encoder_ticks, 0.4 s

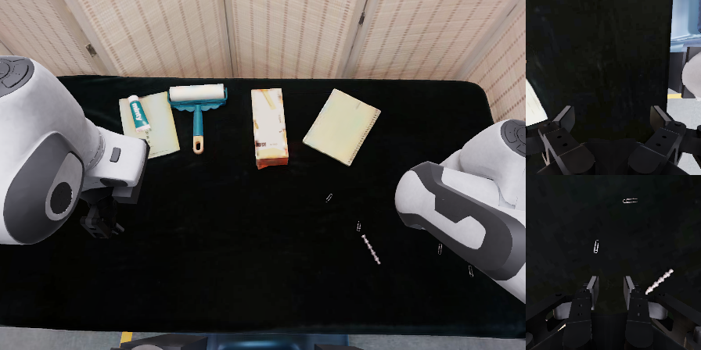R joints -8 -9 -6 -155 0 147 49, 399 -341 139, 2 1 -100, -95 30 -2, 30. L joints -1 -40 1 -154 1 111 45, 317 255 289, -6 1 -100, -100 0 6, 85. Camera 152 -9 867, 38 3 -92, 7 -100 -1
1957,1948,1984,286,2047,3723,2608,30,2042,1596,2056,290,2057,3314,2560,85

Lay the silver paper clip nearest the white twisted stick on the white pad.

1943,2103,1972,338,2066,3815,2635,30,2042,1596,2056,290,2057,3314,2560,85
